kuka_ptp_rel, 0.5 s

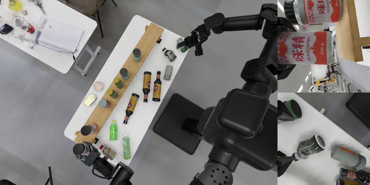R joints -21 -88 54 -98 24 -23 27, 363 -424 109, 33 26 -91, 69 58 42, 80. L joints -66 77 -104 -78 -94 30 -2, 588 530 264, 99 -5 -16, 7 99 11, 62. Camera 397 176 1124, 7 -12 -99, -86 -51 0

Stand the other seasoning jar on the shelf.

R: PTP_REL {A1 -2.13, A2 1.52, A3 -1.24, A4 0.00, A5 9.35, A6 -1.03, A7 12.28}
R: GRIP(79.5)
L: PTP_REL {A1 12.01, A2 -14.35, A3 9.02, A4 17.59, A5 8.08, A6 10.56, A7 3.44}
L: GRIP(40.7)
